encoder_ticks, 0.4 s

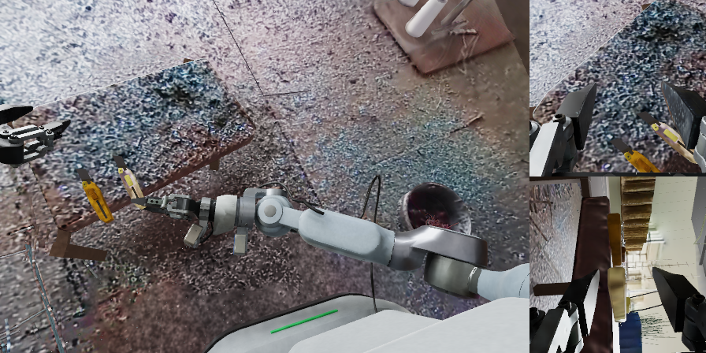R joints -47 81 -33 68 -79 15 23, 368 290 261, 33 95 2, -1 -2 100, 46. L joints 63 29 2 -117 -91 0 10, 469 356 466, 66 -33 -68, -51 -85 -9, 53. Camera 191 161 864, 28 -23 -93, -26 -95 16
1511,2975,1674,2823,1150,2219,2312,46,2763,2383,2071,718,1018,2050,2167,53

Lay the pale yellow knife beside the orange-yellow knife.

1512,2977,1673,2815,1149,2219,2317,0,2763,2383,2071,718,1018,2050,2167,54
